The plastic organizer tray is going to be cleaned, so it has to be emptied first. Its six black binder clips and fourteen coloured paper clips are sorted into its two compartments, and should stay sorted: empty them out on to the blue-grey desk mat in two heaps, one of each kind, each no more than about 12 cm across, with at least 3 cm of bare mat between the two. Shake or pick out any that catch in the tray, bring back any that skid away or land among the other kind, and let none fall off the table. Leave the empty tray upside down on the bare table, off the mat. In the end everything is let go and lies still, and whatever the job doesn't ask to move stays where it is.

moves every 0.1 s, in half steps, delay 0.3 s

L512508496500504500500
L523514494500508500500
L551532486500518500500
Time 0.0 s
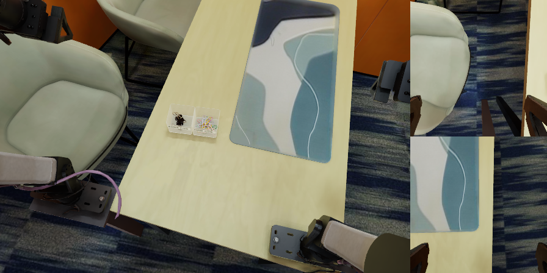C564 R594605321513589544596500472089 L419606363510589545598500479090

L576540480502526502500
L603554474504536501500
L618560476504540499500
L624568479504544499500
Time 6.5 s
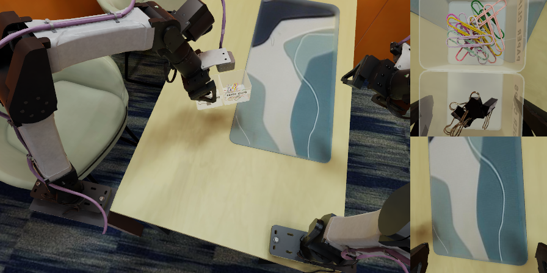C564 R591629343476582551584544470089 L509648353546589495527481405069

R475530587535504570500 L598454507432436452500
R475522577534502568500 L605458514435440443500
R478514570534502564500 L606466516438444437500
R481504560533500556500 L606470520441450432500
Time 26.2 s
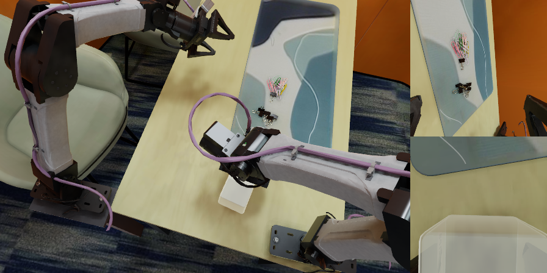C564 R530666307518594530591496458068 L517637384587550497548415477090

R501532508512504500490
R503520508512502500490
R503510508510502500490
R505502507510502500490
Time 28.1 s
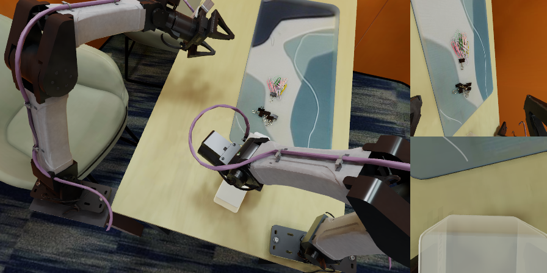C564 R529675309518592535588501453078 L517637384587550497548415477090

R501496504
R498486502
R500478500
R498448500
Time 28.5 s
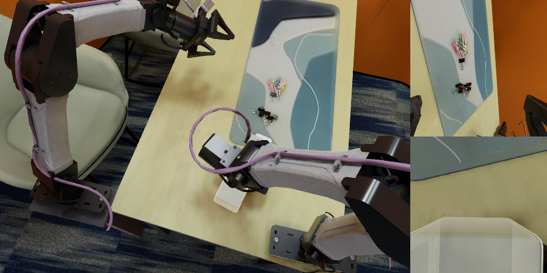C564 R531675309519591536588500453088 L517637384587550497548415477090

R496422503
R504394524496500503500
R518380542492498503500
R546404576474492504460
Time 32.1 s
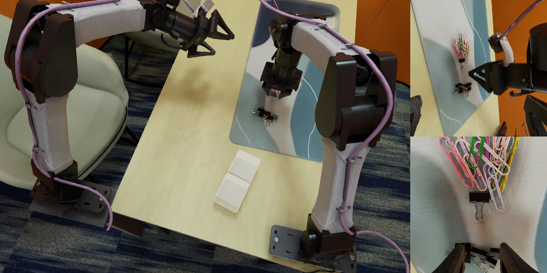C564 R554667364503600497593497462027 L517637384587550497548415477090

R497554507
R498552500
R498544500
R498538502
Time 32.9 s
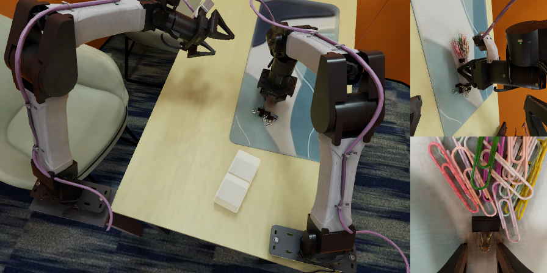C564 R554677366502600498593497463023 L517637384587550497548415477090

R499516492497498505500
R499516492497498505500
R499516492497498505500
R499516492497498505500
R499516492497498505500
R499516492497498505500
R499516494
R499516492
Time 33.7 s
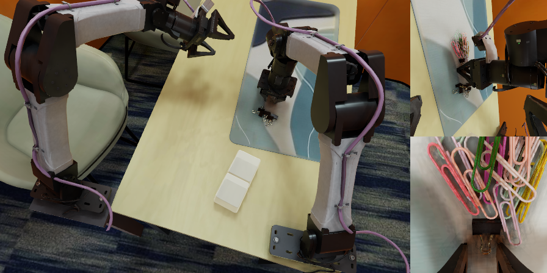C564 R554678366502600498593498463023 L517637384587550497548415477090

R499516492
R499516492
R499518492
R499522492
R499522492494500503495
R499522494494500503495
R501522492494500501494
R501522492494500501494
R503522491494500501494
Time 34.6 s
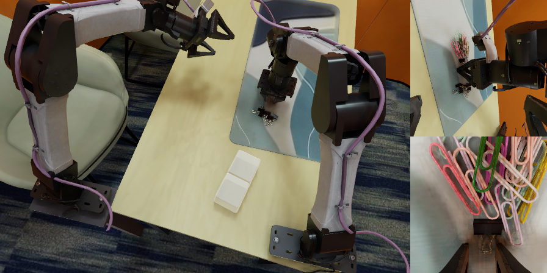C564 R554678366500600499593499463021 L517637384587550497548415477090

R503522491494500501494
R501522492494500501495
R500522490494500501495
R500522490494500501495
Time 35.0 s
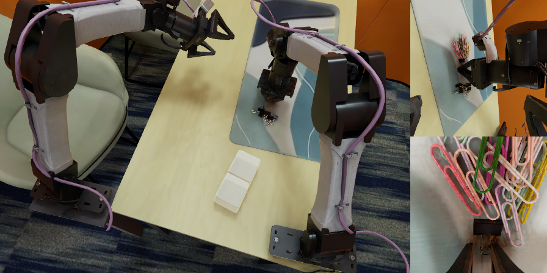C564 R554678366500600499593499463013 L517637384587550497548415477090

R500520490494500501495
R500520490494500501495
R500520490494500501495
R500520490494500501495
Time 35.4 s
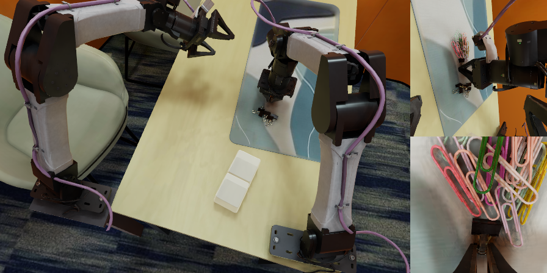C564 R554678366501600499593499463008 L517637384587550497548415477090

R498510484494500501507
R495498479494500501500
R488476461494500501500
R480452448494500501500
R474440425492500501500
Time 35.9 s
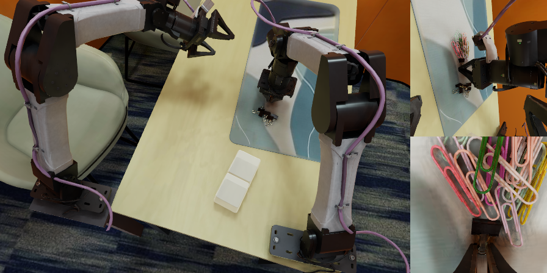C564 R554678366501600500593499463007 L517637384587550497548415477090

R465426416
R464438421
R465458430507502503500
R475486455507504503500
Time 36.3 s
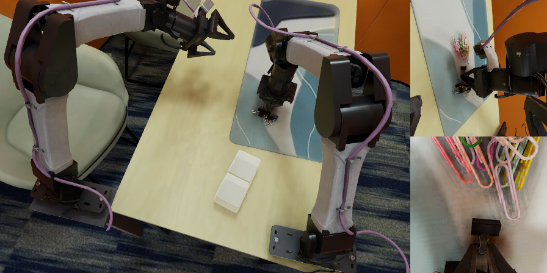C564 R553677358501600495593497463008 L517637384587550497548415477090

R481502485509504505500
R485494510513504504500
R488484512511502504500
R489482510509502503500
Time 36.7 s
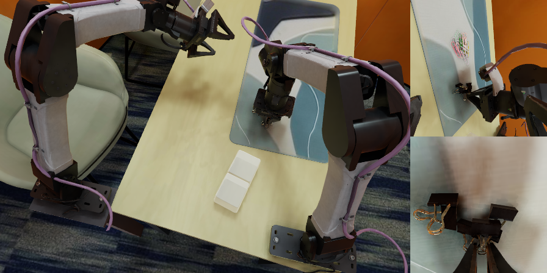C564 R549675345502600492593495464008 L517637384587550497548415477090

R491482507507502503500
R491482507505502503500
R491482507505502503500
R491482507507502503500
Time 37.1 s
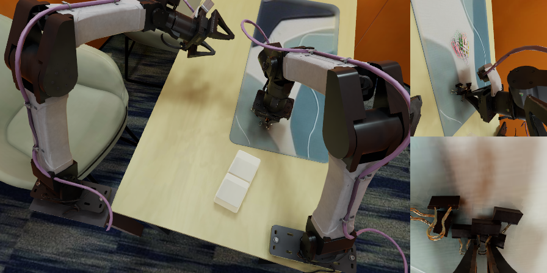C564 R549676345501600494593496463008 L517637384587550497548415477090

R491482507507502503500
R491482507507500503500
R491482507505500503500
R491482505505500503500
R491482507505500503500
R491482507507500503500
R491482507507500503514
R491482507507500503512
R493482507506500501508
R499482506
R501482506
R501480506
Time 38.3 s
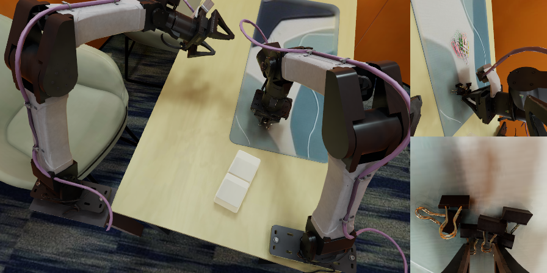C564 R547676346500600495593498464019 L517637384587550497548415477090

R501466506
R501450506
R505402507
R507356509
R512318514508502501540
R518306509508502501540
R525344492502502500540
R525386480496500499531
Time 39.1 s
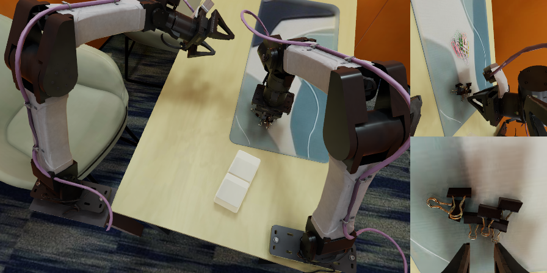C564 R547667347500600495593498464029 L517637384587550497548415477090

R518430471491498497521
R511450476496498499506
R506464485
R505468491
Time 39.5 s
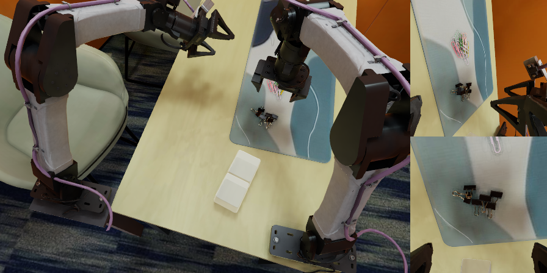C564 R549647351499600498593500462086 L517637384587550497548415477090

R503468495
R504468497
R504468497
R504468497
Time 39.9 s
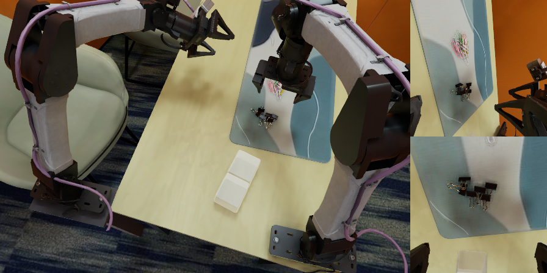C564 R550646349500600495593498462088 L517637384587550497548415477090

R504468497
R504468497
R504468497
R504468499
R502470502506500499500
R502478502
R502490502
hold
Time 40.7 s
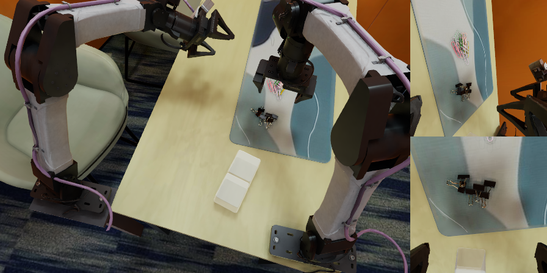C564 R550644348500600495593498463088 L517637384587550497548415477090

hold
hold
hold
hold
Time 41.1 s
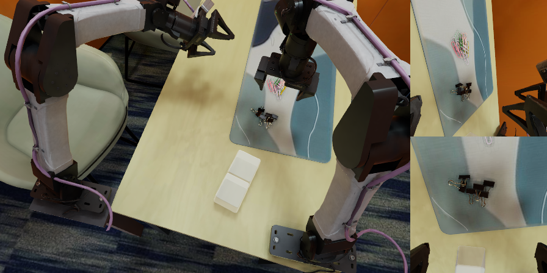C564 R550642348500600496593499463088 L517637384587550497548415477090

hold
hold
hold
hold
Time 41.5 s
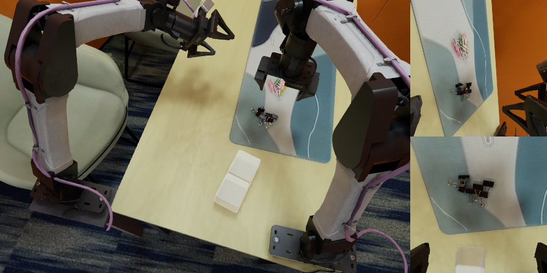C564 R550642348500600496593498463088 L517637384587550497548415477090

hold
hold
hold
hold
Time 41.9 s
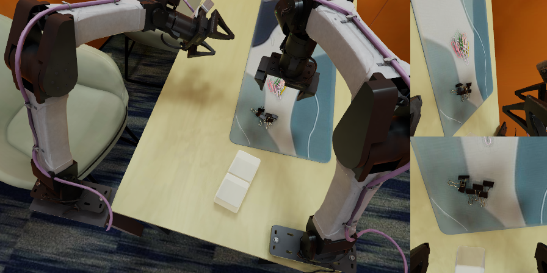C564 R550642348500600496593498463088 L517637384587550497548415477090

hold
hold
hold
hold
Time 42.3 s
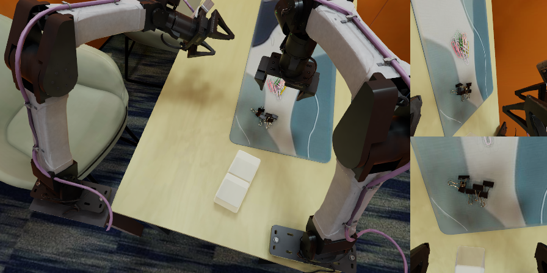C564 R550642348500600497593498463088 L517637384587550497548415477090

done
